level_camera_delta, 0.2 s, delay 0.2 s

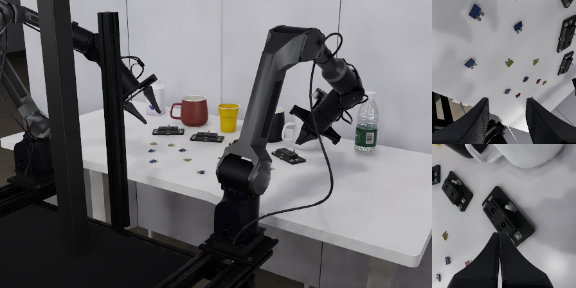R 226 434 1333, -41 76 51, 81 55 -17, 0. L -173 372 1351, 59 79 -13, 77 -52 37, 39. Camera 500, 0 32 95, 100 0 0

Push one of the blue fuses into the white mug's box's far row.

R514522508506501507500 L500567490446448528489
